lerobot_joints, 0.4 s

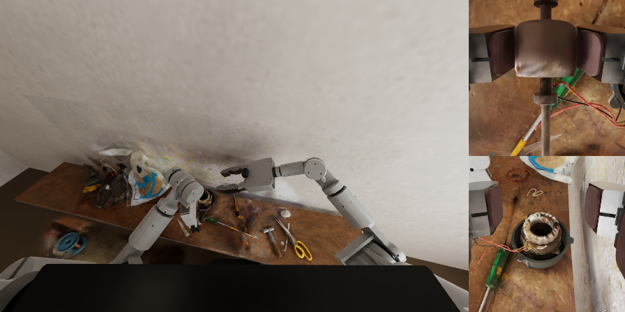R joints 125 -87 54 85 63 -64 136, 518 70 284, 16 86 -48, 98 -19 0, 85. L joints -94 -105 134 -105 9 118 -141, 383 210 82, 0 0 -100, 99 14 0, 43. Torso joints 233. Base. Camera 62 1 960, 69 0 -73, 0 -100 0
{"right_j1.pos": 125.2, "right_j2.pos": -87.0, "right_j3.pos": 53.6, "right_j4.pos": 84.9, "right_j5.pos": 63.2, "right_j6.pos": -63.8, "right_j7.pos": 135.8, "right_grip.pos": 84, "left_j1.pos": -94.1, "left_j2.pos": -105.0, "left_j3.pos": 134.5, "left_j4.pos": -104.7, "left_j5.pos": 9.1, "left_j6.pos": 117.5, "left_j7.pos": -141.4, "left_grip.pos": 43, "t1.pos": 233.2, "forward.pos": 0.0, "left.pos": 0.0, "turn_left.pos": 0.0}

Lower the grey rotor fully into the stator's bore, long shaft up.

{"right_j1.pos": 128.9, "right_j2.pos": -88.1, "right_j3.pos": 49.9, "right_j4.pos": 84.6, "right_j5.pos": 59.4, "right_j6.pos": -67.8, "right_j7.pos": 141.5, "right_grip.pos": 79, "left_j1.pos": -98.0, "left_j2.pos": -98.2, "left_j3.pos": 115.9, "left_j4.pos": -111.2, "left_j5.pos": -9.7, "left_j6.pos": 111.2, "left_j7.pos": -131.1, "left_grip.pos": 41, "t1.pos": 233.2, "forward.pos": 0.0, "left.pos": 0.0, "turn_left.pos": -0.1}
